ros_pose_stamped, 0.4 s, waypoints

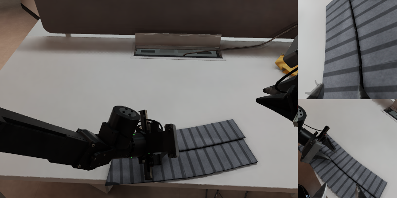R 315 -231 289, 47 70 -54, 82 -57 -2, 32. L 368 -55 49, 48 -70 -53, -82 -14 -56, 36. Camera -33 -36 608, 71 5 -70, 7 -100 0
right_pose: {position: {x: 0.3148, y: -0.2307, z: 0.2893}, orientation: {x: -0.779, y: -0.403, z: -0.422, w: 0.230}}
right_gripper: {position: 0.0315}
left_pose: {position: {x: 0.3677, y: -0.0554, z: 0.0490}, orientation: {x: 0.580, y: -0.655, z: 0.481, w: 0.058}}
left_gripper: {position: 0.0362}

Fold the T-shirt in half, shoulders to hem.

right_pose: {position: {x: 0.3147, y: -0.2307, z: 0.2893}, orientation: {x: -0.779, y: -0.403, z: -0.422, w: 0.231}}
right_gripper: {position: 0.0308}
left_pose: {position: {x: 0.3402, y: 0.0418, z: 0.1573}, orientation: {x: 0.647, y: -0.591, z: 0.470, w: 0.107}}
left_gripper: {position: 0.0367}
